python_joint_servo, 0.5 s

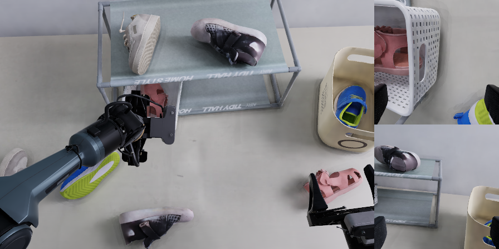R joints 8 2 0 6 9 -10, 187 -280 243, 99 11 -8, 12 -99 7, 100. L joints -37 96 -64 19 43 45, 342 122 123, 39 -2 -92, -92 4 -39, 100. Camera 9 8 855, 43 0 -90, 0 -100 0
right.servo_j([0.144, 0.029, -0.005, 0.111, 0.163, -0.166])
right.gripper.move(0.100)
left.servo_j([-0.651, 1.680, -1.119, 0.334, 0.743, 0.789])
left.gripper.move(0.100)

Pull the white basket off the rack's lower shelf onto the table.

left.servo_j([-0.667, 1.735, -1.184, 0.342, 0.794, 0.820])
